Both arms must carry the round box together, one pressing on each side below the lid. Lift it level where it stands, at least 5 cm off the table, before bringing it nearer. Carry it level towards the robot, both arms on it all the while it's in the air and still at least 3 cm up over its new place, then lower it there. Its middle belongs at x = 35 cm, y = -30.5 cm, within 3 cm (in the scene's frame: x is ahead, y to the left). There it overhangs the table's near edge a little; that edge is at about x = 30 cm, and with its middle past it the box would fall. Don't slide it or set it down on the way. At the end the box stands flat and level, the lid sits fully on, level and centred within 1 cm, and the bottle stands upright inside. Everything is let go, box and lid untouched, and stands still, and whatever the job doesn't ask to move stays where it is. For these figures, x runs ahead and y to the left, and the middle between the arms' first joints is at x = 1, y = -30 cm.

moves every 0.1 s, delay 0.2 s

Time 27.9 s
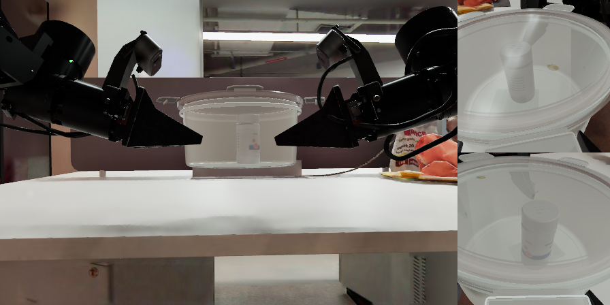C501 R517498338411529535536498593088 L489498340593529522523500403088

R489511492503496503500 L505512491503504497500
R491510497505496503500 L506512495504504497500
R491511496504495502500 L506513494503505497500
R491505496504495502500 L507506495503505497500
R491501496504495503500 L507503494503505497500
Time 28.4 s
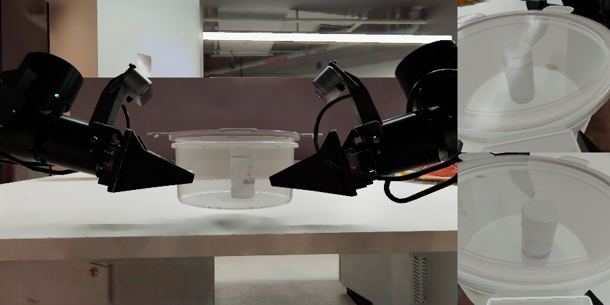C501 R516510335411529535536499593088 L487509338593529522523499403088

R492501494503495503500 L507503493502504498500
R492501493503495503500 L507503492502505498500
R492501494503495503500 L506503492501505498500
R492498494502495503500 L506501493501504497500
R491498493502495503500 L506500491501504497500
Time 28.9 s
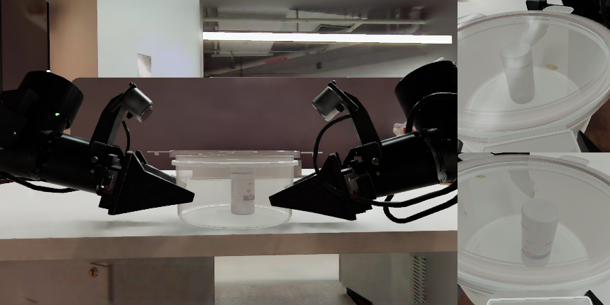C501 R516514336411529535536499593088 L487513338593529522523500403088

R491499492502495503500 L506501491500504497500
R492500492501495503500 L507502490500505498500
R492499492500495502500 L507501491499505498500
R492499491499495502500 L507500490499505498500
R492499491499495502500 L507500490498505498500
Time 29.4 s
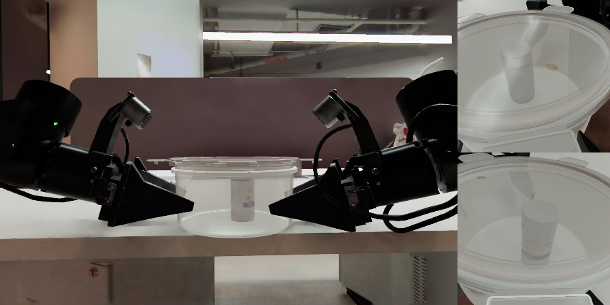C501 R516515336411528535536498593088 L487514338593528523524500403088

R492499491499495502500 L506500490498505499500
R492499491499495502500 L506500490498505499500
R492499491499495502500 L506500490498505499500
R492499491499495502500 L507500489498505499500
R492498491499495502500 L506500489498505499500
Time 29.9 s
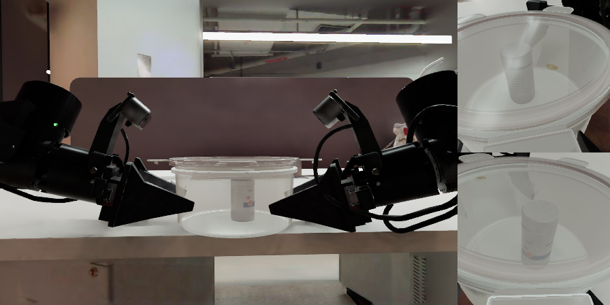C501 R516515336411528536536498593088 L487514338593528523523500403088

R492498491499495502500 L506500490498505499500
R498499496499495502500 L501500495498505499500
R505500501499495502500 L495500501498505499500
R512500497499496501500 L488500498499504499500
R518501495 L481501496
R526499492 L472500493
R531497491 L468498492
R521498493 L479499493
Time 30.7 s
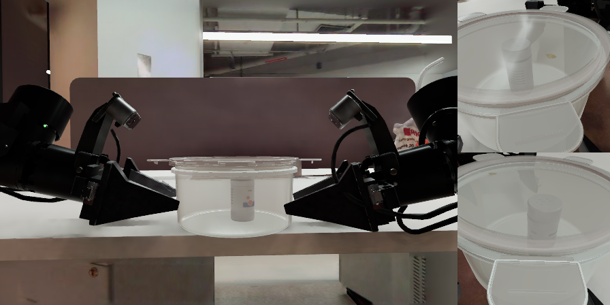C501 R522515334409527530532501595088 L481514337595527519520499402088

R519493493 L480494492
R524486491 L475486492
R523478492 L476478493
R516474493 L483475492
R507484496 L492484494
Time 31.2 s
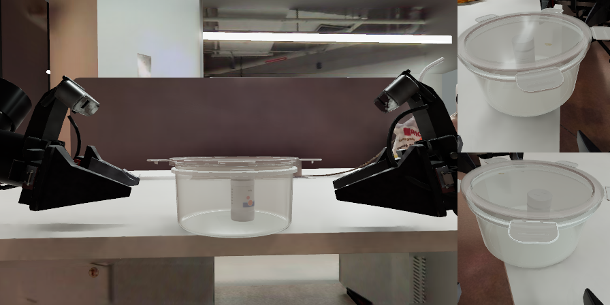C501 R534509330409526532533499594088 L469508335594527520520501402088

R502496497 L497496496
R501503499 L500503497
L500502498
L500501498
L500501498
